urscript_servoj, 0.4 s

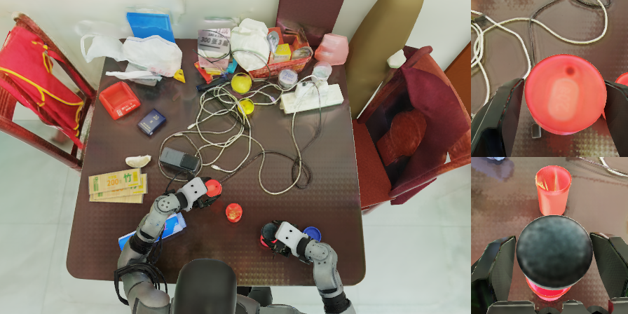R joints -3 -54 -22 -41 35 47 59, 221 -134 127, 39 73 -56, 88 -47 0, 53. L joints -47 40 -12 -20 -30 60 -35, 339 41 127, 50 -73 -47, -84 -53 -7, 53. Camera 76 -40 1108, 35 2 -94, 6 -100 0
servoj([-0.0587, -0.9480, -0.3791, -0.7199, 0.6174, 0.8128, 1.0264]) # right
rq_move(90) # right
servoj([-0.8173, 0.7042, -0.2071, -0.3465, -0.5226, 1.0458, -0.6044]) # left
rq_move(90) # left

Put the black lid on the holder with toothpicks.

servoj([-0.3942, -0.8336, -0.0068, -0.5243, 0.4660, 0.7983, 0.9990]) # right
rq_move(217) # right
rq_move(215) # left
